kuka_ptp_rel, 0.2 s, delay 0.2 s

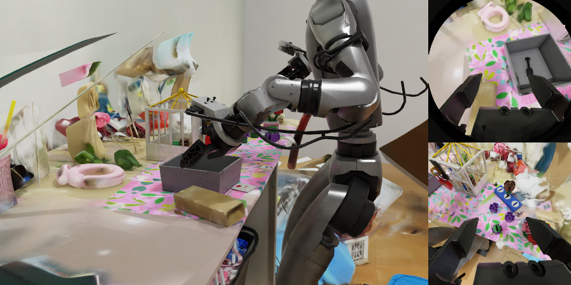R joints 14 -14 -55 -38 -3 45 80, 162 -279 161, 75 29 -60, 35 -94 -2, 82. L joints 14 40 28 -20 -17 41 -39, 226 273 86, 69 -25 -68, -35 -93 -2, 82. Camera -66 1226 368, 26 -94 -24, -96 -26 0

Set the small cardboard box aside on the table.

L: PTP_REL {A1 1.94, A2 2.99, A3 1.03, A4 8.05, A5 1.54, A6 -6.30, A7 -5.17}
